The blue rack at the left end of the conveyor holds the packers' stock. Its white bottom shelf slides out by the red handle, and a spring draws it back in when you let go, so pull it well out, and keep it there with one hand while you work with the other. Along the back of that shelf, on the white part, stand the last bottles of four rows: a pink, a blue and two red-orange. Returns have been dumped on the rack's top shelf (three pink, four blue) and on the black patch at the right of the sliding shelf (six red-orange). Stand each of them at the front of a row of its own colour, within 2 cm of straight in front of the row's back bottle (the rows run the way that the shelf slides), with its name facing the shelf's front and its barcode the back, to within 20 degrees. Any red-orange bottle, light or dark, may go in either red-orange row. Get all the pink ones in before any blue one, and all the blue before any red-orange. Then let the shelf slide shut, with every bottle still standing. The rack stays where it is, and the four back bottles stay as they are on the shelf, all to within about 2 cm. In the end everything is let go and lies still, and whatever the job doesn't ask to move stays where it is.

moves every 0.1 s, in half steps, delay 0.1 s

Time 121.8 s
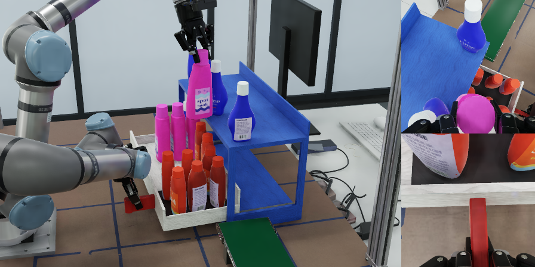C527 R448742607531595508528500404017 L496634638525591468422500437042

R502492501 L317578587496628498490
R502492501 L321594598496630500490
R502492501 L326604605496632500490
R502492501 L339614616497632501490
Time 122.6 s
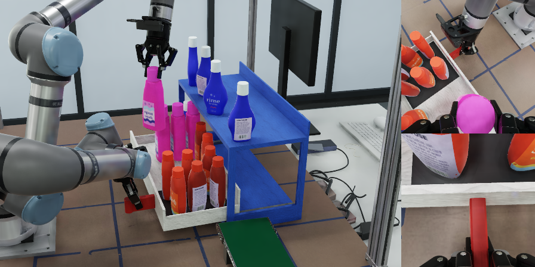C527 R448742607531595508528500404017 L457656662484591462408500539042

R502492501 L438626628497606501490
R502492501 L460616603497582501490
R502492501 L475604577499560502490
R502492501 L487576549499538502490
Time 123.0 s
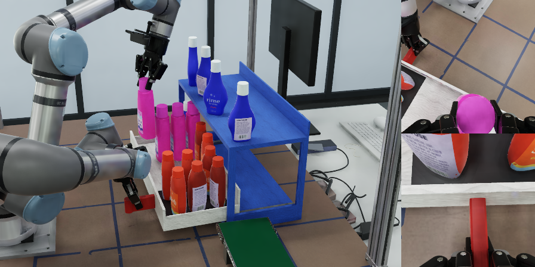C527 R448742607531595508528500404017 L448671677469591472433500575042

R502492501 L492552530499522502490
R502492501 L496530516499510502490
R502492501 L498518508
R502492501 L498510504
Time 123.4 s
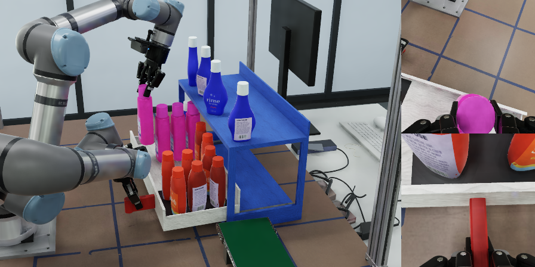C527 R448742607531595508528500404017 L447678682466591476443500582042

R502492501 L499508502
R502492501 L499506502
R502492501
R502492501
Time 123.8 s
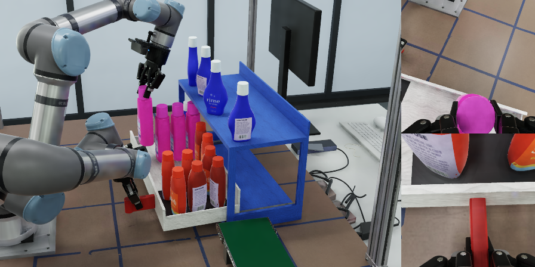C527 R448742607531595508528500404017 L447679682465591476443500582042

R502492501
R502492501
R502492501
R502492501
R502492501 L504518500
R502492501 L509538500
R502492501 L509568500
R502492501 L510592498
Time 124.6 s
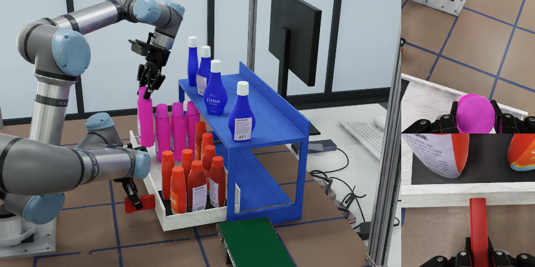C527 R448742607531595508528500404017 L447681682465591476443500582042

R502492501 L508594497
R502492501 L505592498
R502492501 L504574497
R502492501 L503560499
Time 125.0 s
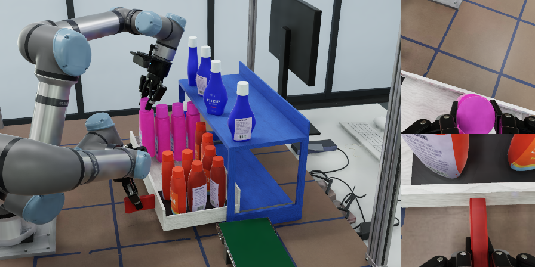C527 R448742607531595508528500404017 L448691682465591476443500582042

R502492501 L503540499500500500514
R502492501 L503528499500500500511
R502492501 L501516498500500500511
R502492501 L501510498500500500511
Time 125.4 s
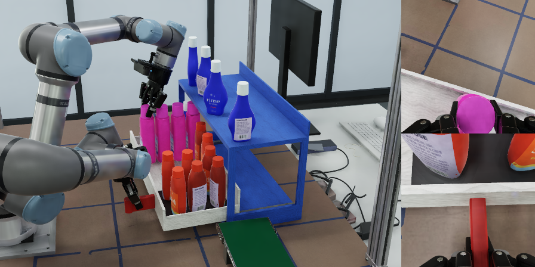C527 R448742607531595508528500404017 L448697682465591476443500582042

R502492501 L501506498500500500511
R502492501
R502492501
R502492501
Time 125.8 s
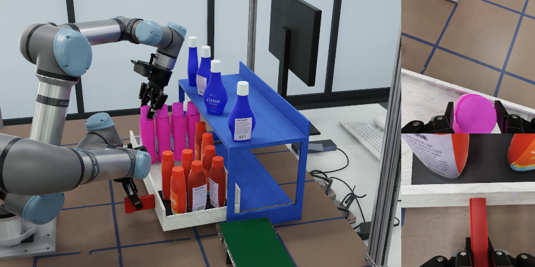C527 R448742607531595508528500404017 L448698682465591476443500582052

R502492501
R502492501
R502492501 L505476503501498498500
R502492501 L508454506501496498500
R502492501 L508426506504482496500
R502492501 L504408506507468490500
R502492501 L494392504513440487500
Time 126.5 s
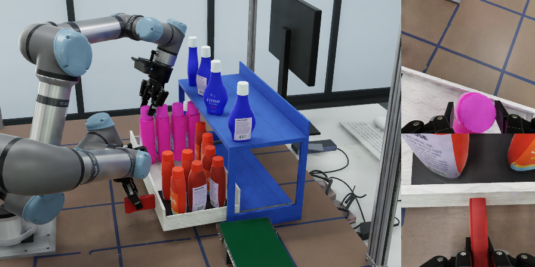C527 R448742607531595508528500404017 L449694682466591476441500581052

R502492501 L482380500520414483500
R502492501 L478378504521388484500
R502492501 L478380509522368487500
R502492501 L489382526513356493500
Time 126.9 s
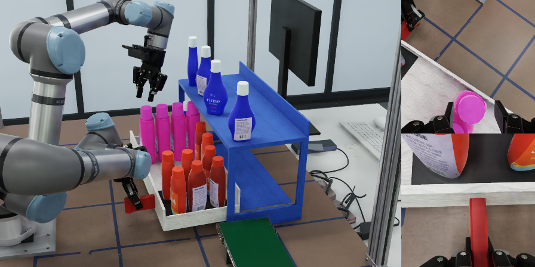C527 R448742607531595508528500404017 L448681683480594474419499558052

R502492501 L502386541506348496500
R502492501 L521386560492350498500
R502492501 L538386575483352498500
R502492501 L558384590476358495500
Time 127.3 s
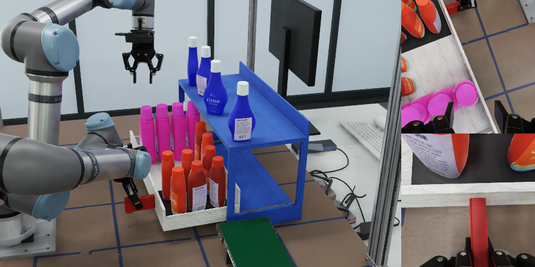C527 R448742607531595508528500404017 L448667687500596471400500501052

R502492501 L574384602471364490500
R502492501 L594378612470370485500
R502492501 L610374620470376480500
R502492501 L626372624472386475500
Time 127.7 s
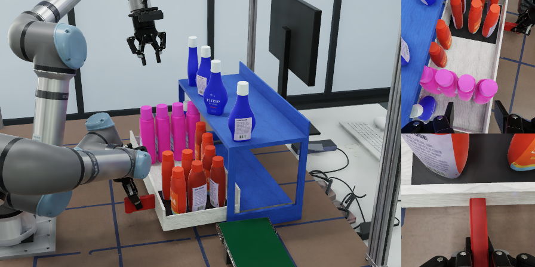C527 R448742607531595508528500404017 L457654698522592467416501446052

R502492501 L636370626475392474500
R502492501 L634382616481408475500
R502492501 L629394605485420477500
R502492501 L609426582489440481500
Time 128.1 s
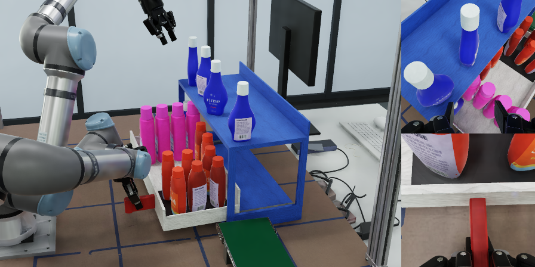C527 R448742607531595508528500404017 L472639713545585474449500414052

R502492501 L591454559494456486500
R502492501 L562476538496472491500
R502492501 L538490522498484495500
R502492501 L521494511499492497500
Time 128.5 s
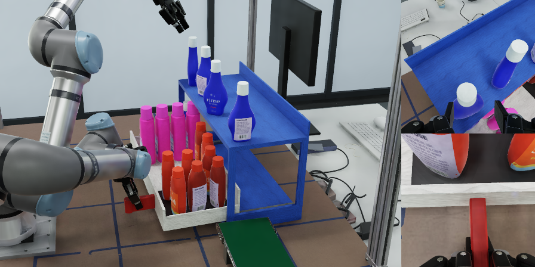C527 R448742607531595508528500404017 L484632721555581481468500405052

R502492501 L511498505
R502492501 L504498502
R502492501
R502492501
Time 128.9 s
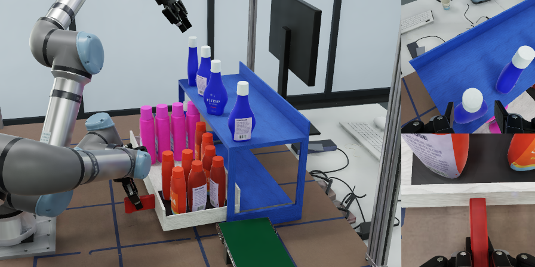C527 R448742607531595508528500404017 L486632722556581482470500405052

R502492501
R502492501 L508518497
R502492501 L516536495
R502492501 L527556491
R502492501 L533568488
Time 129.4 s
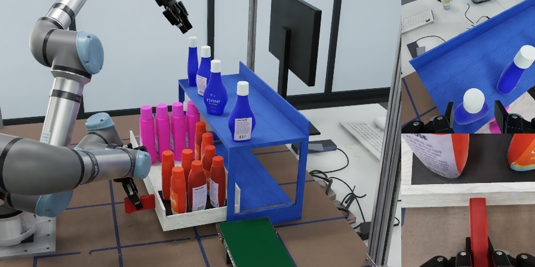C527 R448742607531595508528500404017 L487634722556581482470500405052

R502492501 L533566488
R502492501 L529562488
R502492501 L519542489500500500460
R502492501 L510524494500500500460
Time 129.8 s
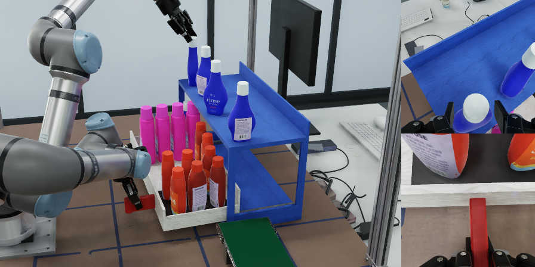C527 R448742607531595508528500404017 L490641721556581482470500405052

R502492501 L504510496500500500460
R502492501
R502492501 L499500497500500500460
R502492501 L499500497500500500468
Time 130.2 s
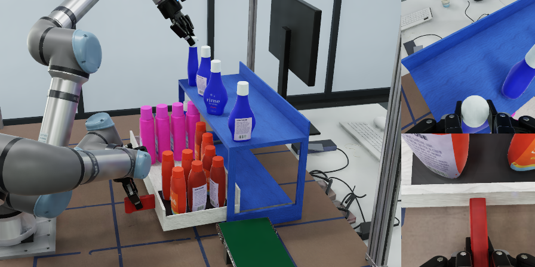C527 R448742607531595508528500404017 L491644721556581482470500405033

R502492501 L499500497500500500468
R502492501 L499500497500500500468
R502492501
R502492501
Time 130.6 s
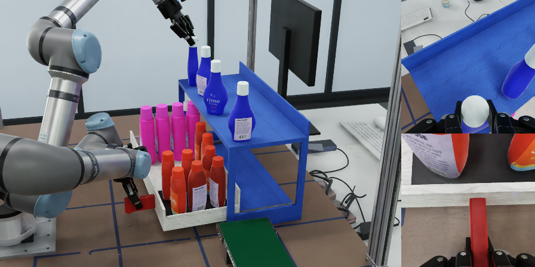C527 R448742607531595508528500404017 L491644720556581482470500405033

R502492501
R502492501
R502492501 L499486502
R502492501 L497474501
R502492501 L472466493500496500490
R502492501 L449464486500494500490
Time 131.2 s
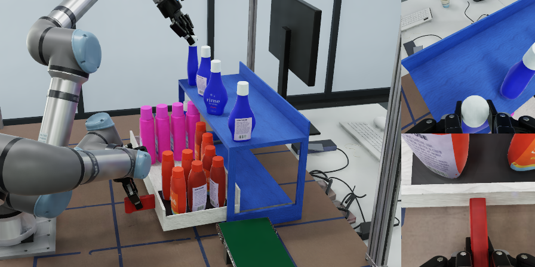C527 R448742607531595508528500404017 L491642720556581482470500405033

R502492501 L411482476500488500490
R502492501 L386498465500484500490
R502492501 L389536467500482500490
R502492501 L399570469500480500490
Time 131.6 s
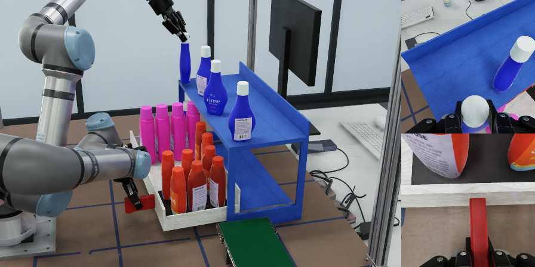C527 R448742607531595508528500404017 L483640717557581485474500403033

R502492501 L428622478500480500490
R502492501 L452664485500480500490
R502492501 L473698491500480500490
R502492501 L487718496502480501490
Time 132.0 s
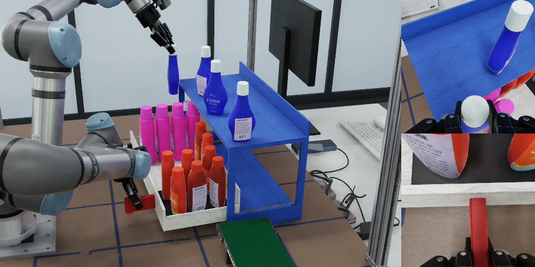C527 R448742607531595508528500404017 L473652714558581489482499402033

R502492501 L496724500502480501490
R502492501 L500722500502482501490
R502492501 L502690501500486500490
R502492501 L503660499500490500490
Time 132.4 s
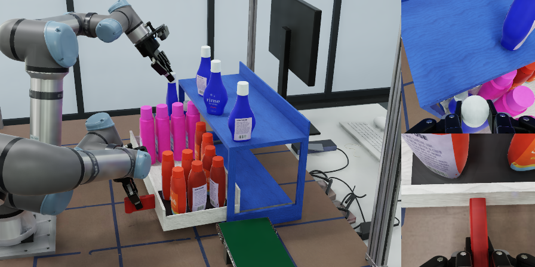C527 R448742607531595508528500404017 L472678714558581494490500400033

R502492501 L502612501500494500490
R502492501 L500570500
R502492501 L500540500
R502492501 L499520502
